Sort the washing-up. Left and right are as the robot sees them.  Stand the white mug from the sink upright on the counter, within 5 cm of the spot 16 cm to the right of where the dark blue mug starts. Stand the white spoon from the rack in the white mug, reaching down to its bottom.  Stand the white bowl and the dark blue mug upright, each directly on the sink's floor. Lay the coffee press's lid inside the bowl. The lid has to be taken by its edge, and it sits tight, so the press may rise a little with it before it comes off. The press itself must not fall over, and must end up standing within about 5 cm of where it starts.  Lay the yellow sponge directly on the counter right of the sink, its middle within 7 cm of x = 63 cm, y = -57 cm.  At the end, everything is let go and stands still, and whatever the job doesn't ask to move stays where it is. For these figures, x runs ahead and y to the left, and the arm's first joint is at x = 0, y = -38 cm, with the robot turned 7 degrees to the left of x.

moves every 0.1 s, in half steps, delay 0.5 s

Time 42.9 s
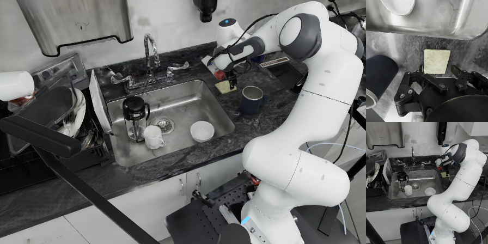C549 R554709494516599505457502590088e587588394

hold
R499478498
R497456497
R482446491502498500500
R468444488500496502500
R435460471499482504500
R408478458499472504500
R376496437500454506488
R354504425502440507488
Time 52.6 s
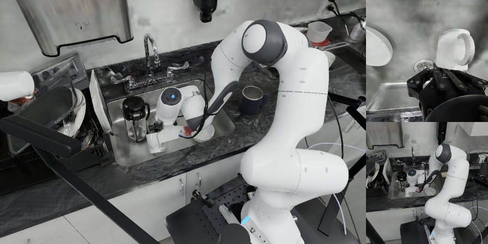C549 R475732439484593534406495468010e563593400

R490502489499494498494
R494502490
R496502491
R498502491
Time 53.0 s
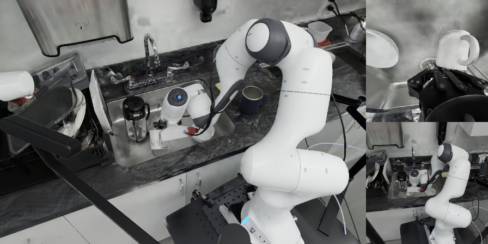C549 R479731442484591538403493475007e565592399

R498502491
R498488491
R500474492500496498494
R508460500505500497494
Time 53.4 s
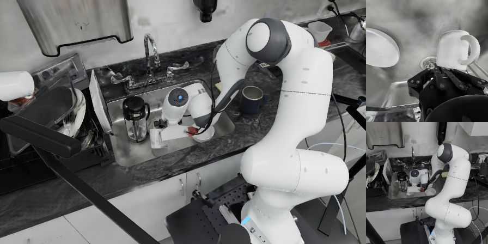C549 R478730443484591538403493475007e565591399

R520448509509504498494
R541444527517512498494
R559440542523518498495
R577436555531526493495
R586436559535532491495
R589436562538536489495
R588436560540540490495
R584438559540540490495
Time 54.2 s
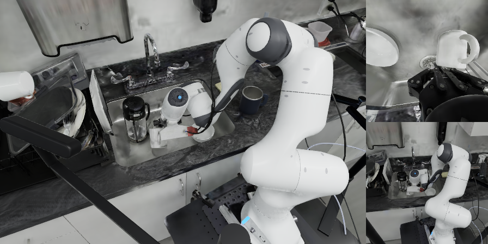C549 R479729444484590540403492478006e565591398

R580440558540542488495
R571444551539542485495
R562446547536544482496
R559450544534544482496
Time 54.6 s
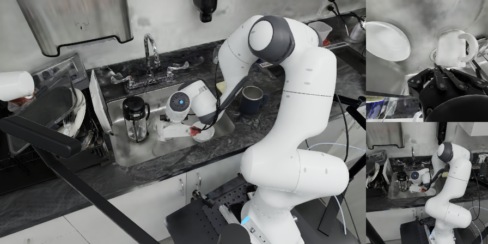C549 R488727453494584554400497494005e565588396

R553456543531544483496
R536462536524532488496
R532472537519530489496
R532478537517530490496
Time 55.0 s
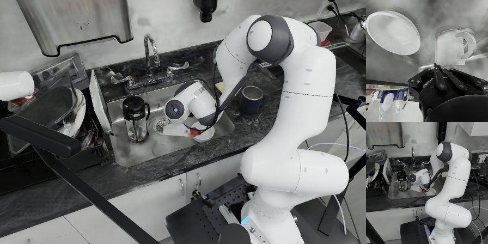C549 R499724463514572568402502519005e562587395

R534480536515530489496
R524482529513522491496
R521482524510520492496
R519480521508520492496
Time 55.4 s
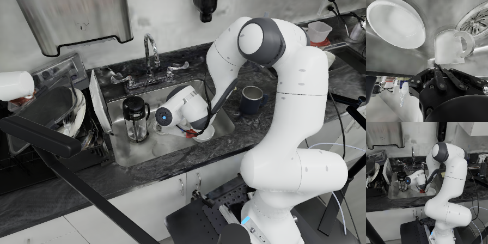C549 R505721467531561573407505536004e557589396

R521478524508522492496
R519476523508520492496
R519476521508518492496
R520478520508518492496
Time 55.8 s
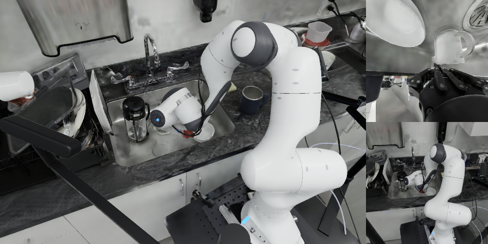C549 R508722470541555573411505546004e554592398

R519476515506516493496
R515476512503512495496
R512474509501508494496
R513470507501508494496
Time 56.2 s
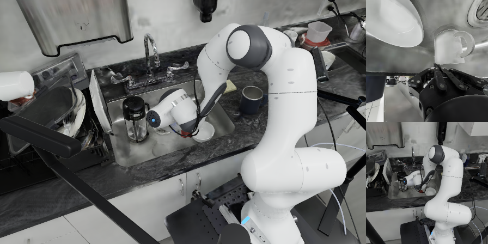C549 R509723472547552572415506552004e552595400

R513468507501506494496
R513468507501506494496
R509472506501504496496
R507474504
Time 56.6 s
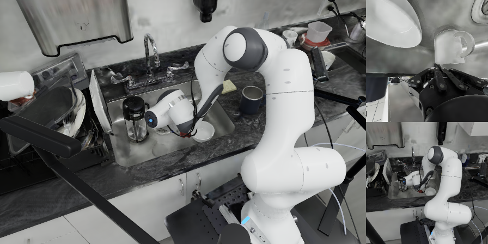C549 R510724473551550571417506555004e550597401

R504478501
R504482501
R502486499
R503492497
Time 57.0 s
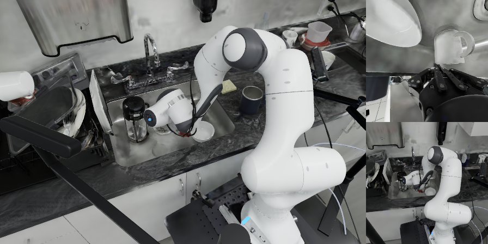C549 R511722474553549569419506558004e550597401

R503498495
R504502493
R504504493
R503502497
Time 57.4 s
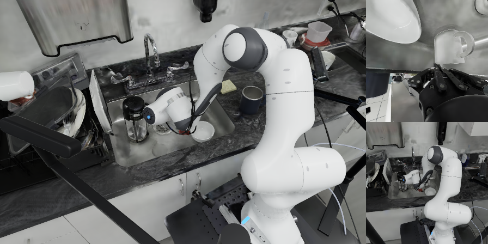C549 R511720475554548569419507558004e550597400

R502502499
R500500502
hold
hold
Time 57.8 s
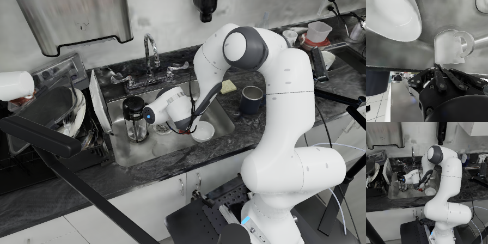C549 R511720475554548569419508558004e550596400

hold
hold
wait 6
R500508500
R500514500
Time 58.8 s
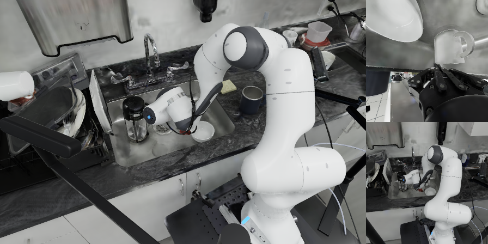C549 R512720474554548569419508558004e550596400

R500520500
R500526498
R499528496
R498530491
R498532491
R496534491
R495530495
R492526498
R490522499
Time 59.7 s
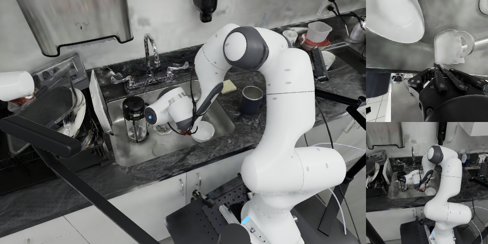C549 R513721474554549569419507558004e550596400

R489520501
R489518501502498499532
R491518502502498499532
R495512503502500499532
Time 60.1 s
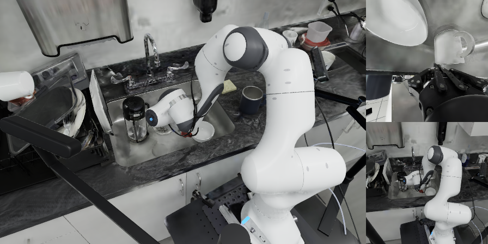C549 R514722472554549568419508559004e550596400

R497510503500502498518
R499510504498502500505
R499510504
R500508502
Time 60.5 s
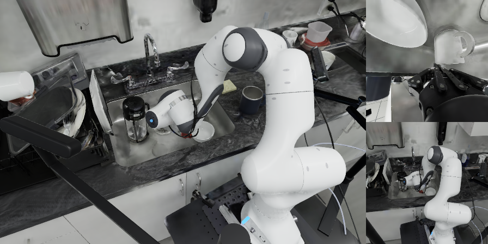C549 R513724472553549569419507558011e550597400

R500504500
hold
hold
hold
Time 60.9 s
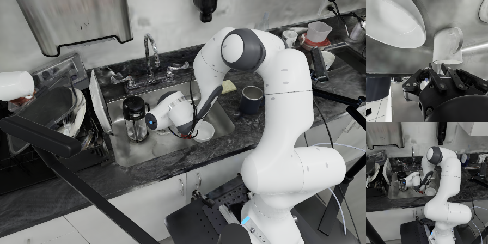C549 R512724472553547570419507558037e549598401

hold
hold
hold
R500482492
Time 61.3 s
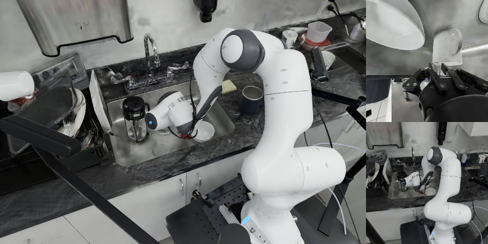C549 R512725473554548570419507558037e549599401

R500466485
R500450477
R503436472496500501500
R509440471488496505500
R514450471482494512500
R520462472473488518507
R522470471465486522507
R523474469462484525509
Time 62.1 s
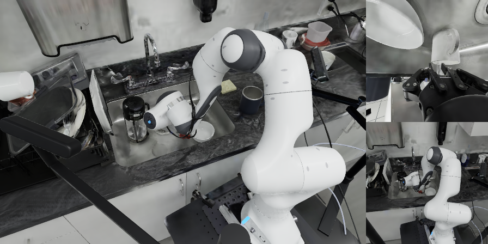C549 R510723472553549569419507558037e550597400

R521478466462484527500
R518484463464484526500
R514490462467484524500
R511494464472486522500
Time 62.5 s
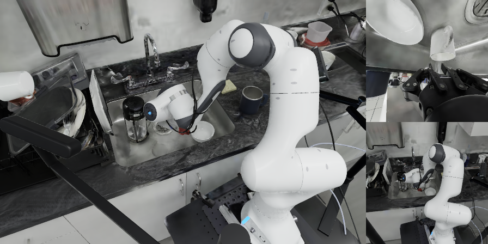C549 R509719471548558566416507554040e554592398

R509496465477488519500
R508494467482490514500
R506490470487492511500
R505488472492496506500
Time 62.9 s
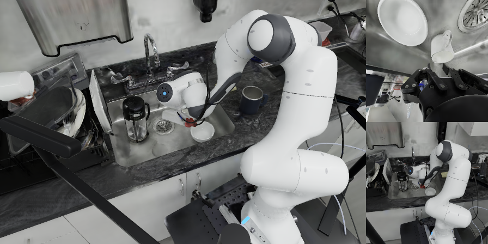C549 R510718469533576556411505545046e565586394

R506486475495498503500
R506486477
R508486477
R509486480
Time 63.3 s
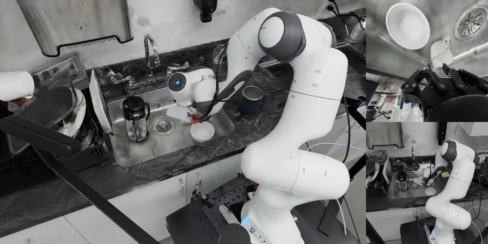C549 R510720467521585548408501538046e571584393

R510486484
R511486490
R508488494
R503494497
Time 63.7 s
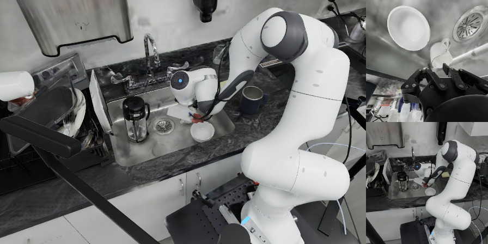C549 R510720467519586547407500538046e572584393

hold
R498502501
R497504503
R497504503
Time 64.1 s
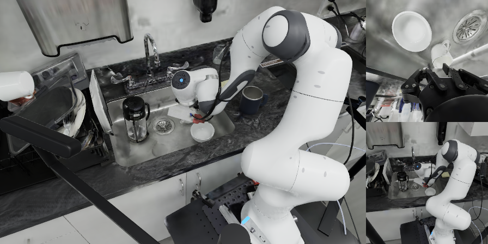C549 R511718464519587546407500538046e572582391

R497504503
R497504503
R497504503
R497504503
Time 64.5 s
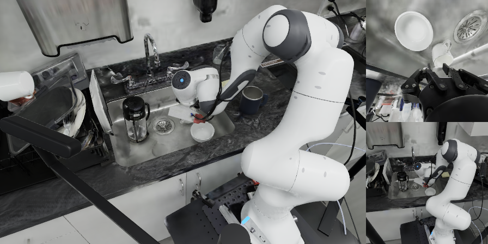C549 R512717464519586547407500537046e572581390

R497504503
R497504503
R497504503
R497504503
R497504503
R497504503
R497504503
R497504503
R496506501
R496506501
R498504500
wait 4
R506516510
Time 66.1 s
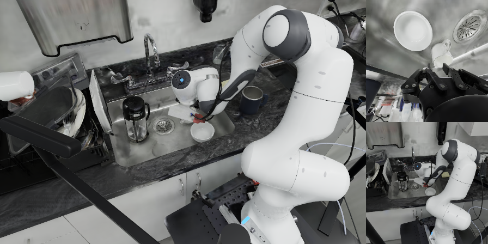C549 R511718464519587546407500538046e572582391

R510532519
R512546526
R510556532
R505554530
R501550527
R497542526
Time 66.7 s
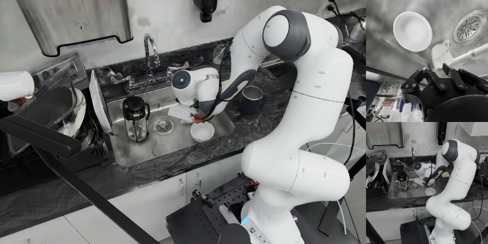C549 R512719465519587546408500538046e573583391

R498534524
R497520520506500501490
R497510514506500501490
R498502510506500501491
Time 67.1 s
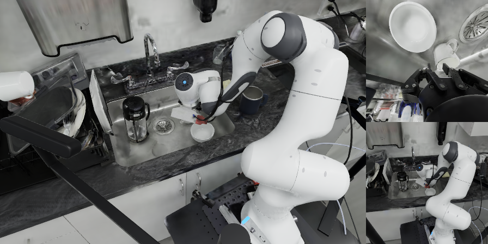C549 R514727468519588544407501538046e574588396

R496498507
R497496505
R497496505
R497498503
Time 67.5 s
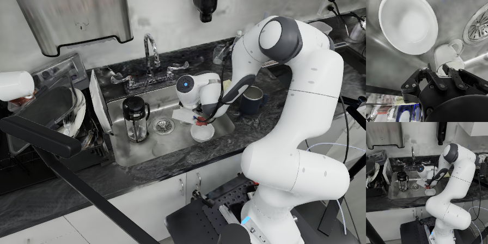C549 R515731470519588544407501538036e574592399

hold
hold
hold
hold
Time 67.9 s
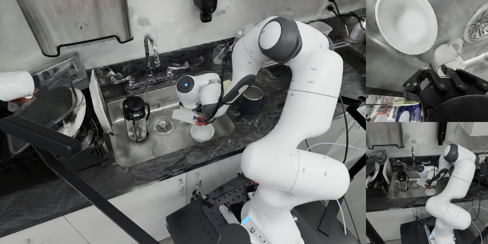C549 R514731471518588545407500538036e574593400

hold
R502498500500500500465
R502498500500500500465
R502498500500500500466
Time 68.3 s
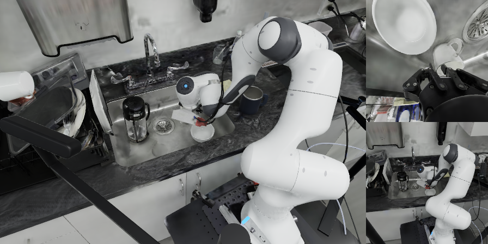C549 R514731471518587546407499538036e574593400

R500498498500500500483
R500498498500500500493
R500498498500500500493
R500498498500500500493
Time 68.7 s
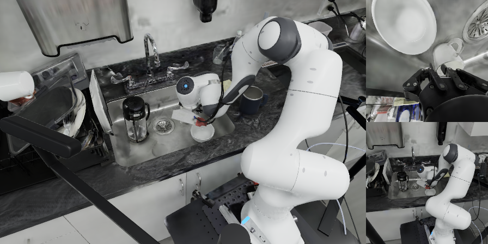C549 R514731471518587546407499538018e574593400

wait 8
R500478498
R500458498
R504416501500506500493
R508378502500512502493
R522344510501522504493
R538328514503528505493
R560332522502538507493
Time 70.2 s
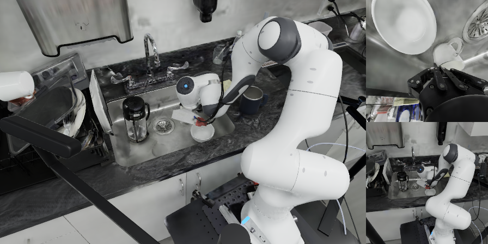C549 R514731471518587546407499538007e574591399

R576344526502542507493
R598362529500548506493
R611378533498550508493
R629398529499554506493
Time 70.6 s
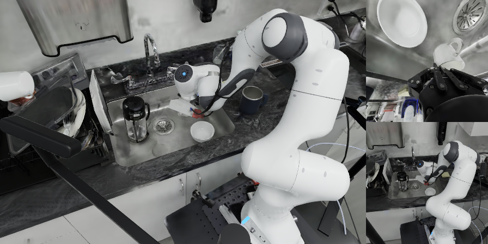C549 R513715474519588543413495549007e574584392

R639410528497558505493
R650426518497562505493
R658436514497564505493
R665452499495564503493
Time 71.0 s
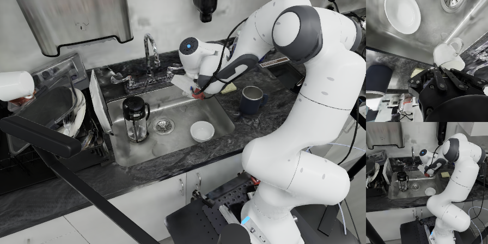C549 R525694480524589539429489570007e575573380

R670464488496568501494
R672478472495566497494
R669488463493564494494
R664498449493560494493
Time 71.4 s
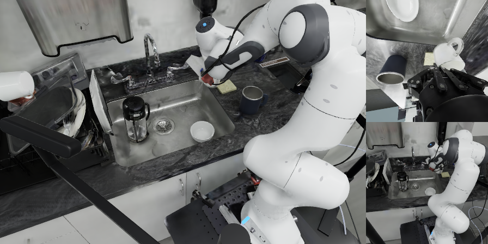C549 R547684483531591529455487588007e577569372

R660504440492556492494
R647510435492548492494
R636516428492540492494
R611520430492530492494
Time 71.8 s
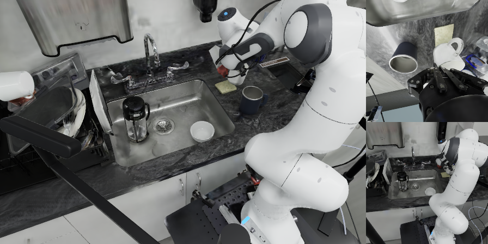C549 R571682481538591516483489598007e579568369

R597520430492524492494
R571522442494516492494
R553522454496510493494
R530522471497506495494
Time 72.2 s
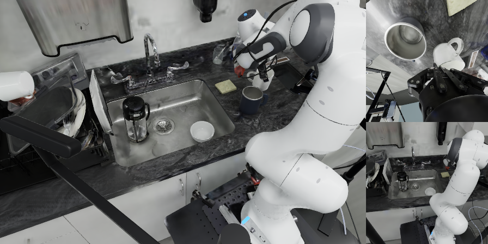C549 R598686473545589500514493599007e583568368

R516524486
R507526496
R504530501
R501528502
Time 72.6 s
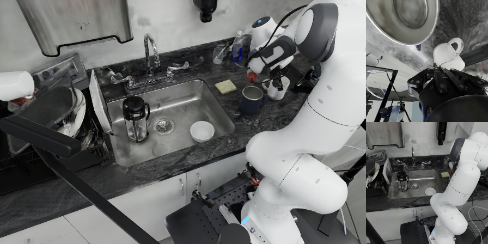C549 R611691464547588492525496597007e585568368

R501522504
R500516506
R500514506
R500514506
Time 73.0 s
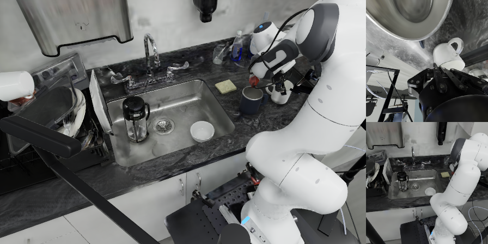C549 R612693462548587491526495596007e586568368

R500514506
R501514504
R501514504
R501514504
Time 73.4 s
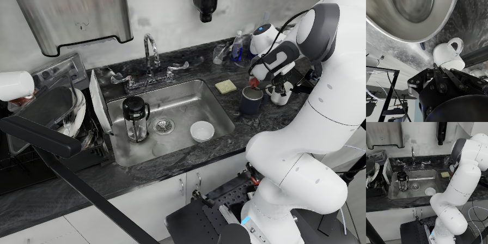C549 R613694462548587491526495596007e586568368

R501514504
R501514504498500501528
R501514504498500501528
R499514504498500501528
R499512504500500502515
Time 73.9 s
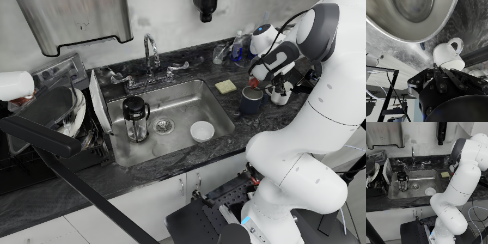C549 R613694462549587492525495597007e586568368

R499504506
R499496504
R500492502
R500492500
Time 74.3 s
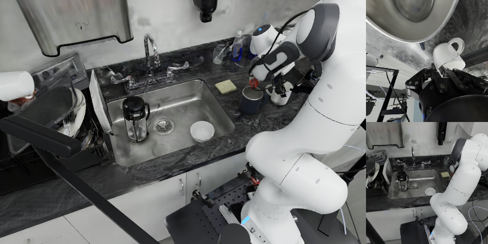C549 R613695462549587492525495597026e587569369

R499494498
R501494496
R501494494
R501494494
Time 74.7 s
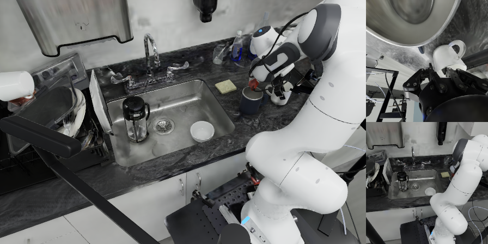C549 R613697463548587491525496597035e588570370

R490474498
R480456499
R463424501486498497500
R449398497473496493500
R442390493459490491500
R438396490452486494500
R424404476441482497500
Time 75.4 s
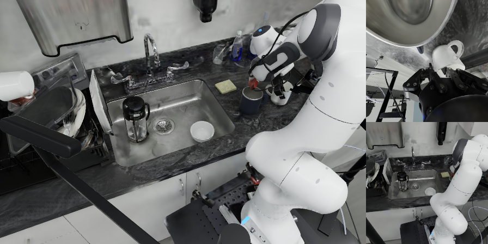C549 R612696464548587492525495597035e587569370

R411410467429478502500
R389410467429470513506
R371412473428466523506
R365422480445460535508
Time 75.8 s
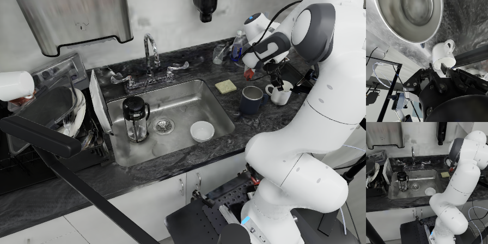C549 R605681464555582481523507597035e582569370

R366428484462456544500
R381446488482458547500
R398456486497460543500
R422478488507464537500
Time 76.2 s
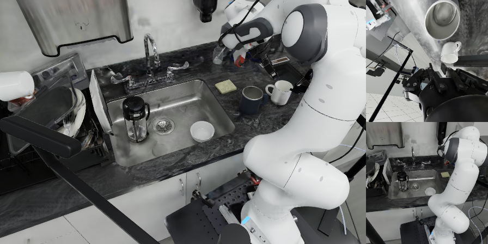C549 R591664458561570464510538592040e577569372

R443502489512468532500
R468538490520468528500
R486566492526466527500
R506586493532464527500
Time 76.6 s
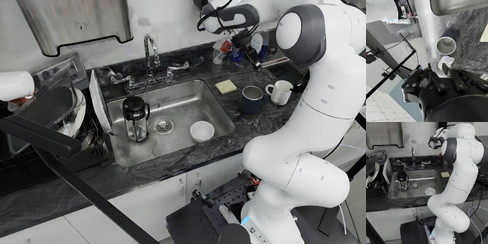C549 R573656458555576466486548586043e574568372

R521594491537464526500
R534586488536468520500
R538574487533474515500
R535554486526480511500
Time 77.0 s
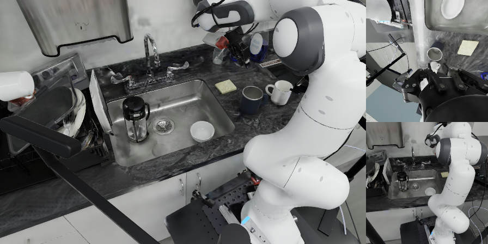C549 R561656461545588483464535587043e569564362

R526540488521484507500
R519520489511490505500
R516506488506494501500
R515494489
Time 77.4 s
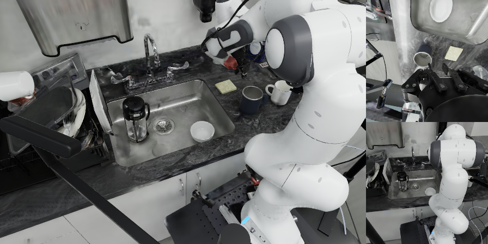C549 R561673465531595510444509583043e564561352

R513490491
R513490489
R513492489
R513494489
